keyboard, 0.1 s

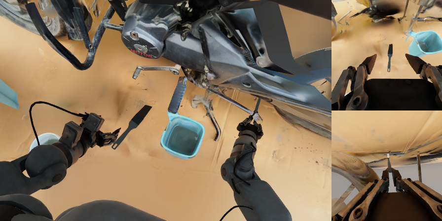R 342 1118 379, 39 43 82, -90 -4 44, 10. L -184 975 296, 36 72 59, 85 0 -53, 79. Camera 1214, 0 94 33, 100 0 0

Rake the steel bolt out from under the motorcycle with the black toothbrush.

R> a4 w1 e1 x10
